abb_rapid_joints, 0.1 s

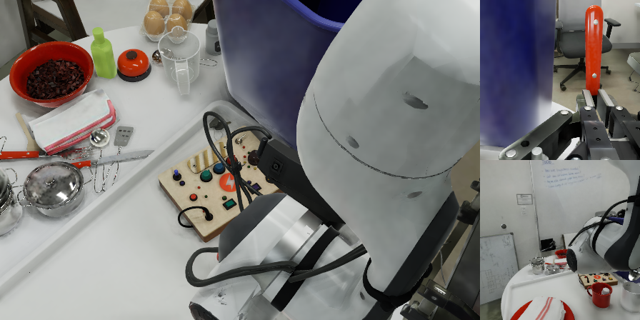R joints 38 38 -7 -129 -51 98 -12, 368 -27 221, -8 -97 -22, -100 8 -1, 12. Camera 258 466 914, 30 -48 -82, -85 -53 0
MoveAbsJ [37.6,38.0,-7.3,-129.3,-50.6,97.8,-12.3], vmax, fine, tool0;
g_MoveTo 11.8;

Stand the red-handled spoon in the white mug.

MoveAbsJ [37.7,36.8,-7.4,-130.9,-50.8,97.6,-12.2], vmax, fine, tool0;
g_MoveTo 0.4;
